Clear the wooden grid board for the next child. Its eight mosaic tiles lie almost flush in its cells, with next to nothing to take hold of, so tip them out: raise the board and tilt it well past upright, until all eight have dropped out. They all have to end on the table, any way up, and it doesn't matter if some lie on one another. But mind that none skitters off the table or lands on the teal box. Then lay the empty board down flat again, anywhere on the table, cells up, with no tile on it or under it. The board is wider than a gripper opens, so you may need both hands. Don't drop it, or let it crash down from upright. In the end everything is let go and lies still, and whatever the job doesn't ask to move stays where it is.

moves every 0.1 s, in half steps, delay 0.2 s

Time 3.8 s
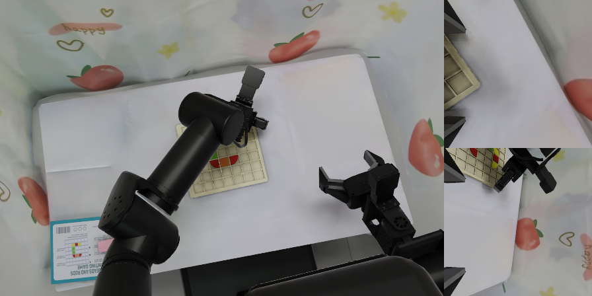C581 R570700278473555579594498534107e607641156 L519741313514594531593498463107e469650238

L492500503
hold
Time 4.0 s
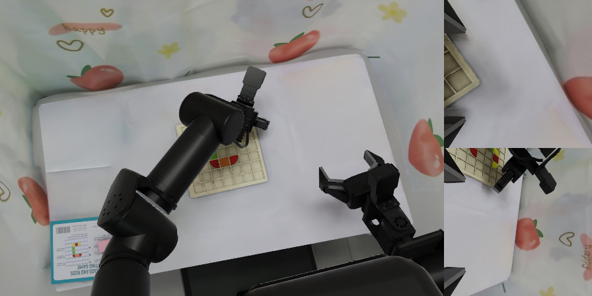C581 R570700278473555579594498534107e607641156 L518741313513594532593500462107e468650238

hold
hold
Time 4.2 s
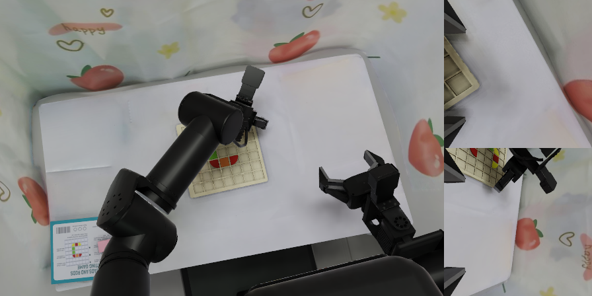C581 R570700278473555579594498534107e607641156 L517741313513594532593500462107e468650238

hold
hold
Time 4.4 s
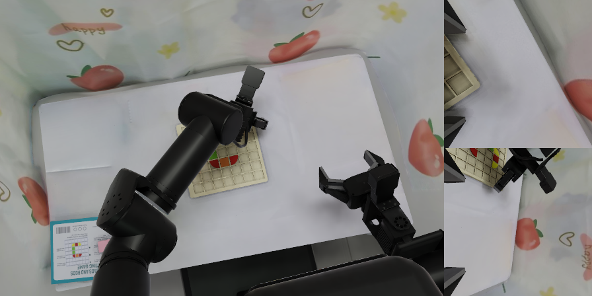C581 R570700278473555579594498534107e607641156 L517741313513594532593500462107e468650238

L503502506503502500500
L504506510507502498500
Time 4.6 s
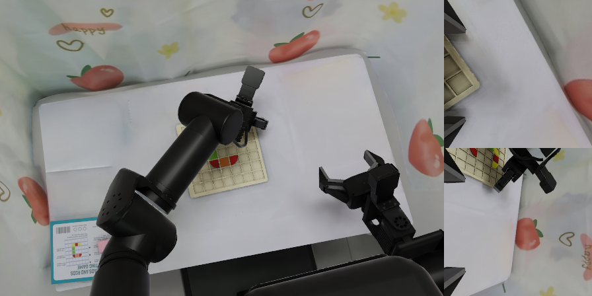C581 R570700278473555579594498534107e607641156 L517741313513594532593500462107e468650238

L506508508508502497500
L506510506507502496500
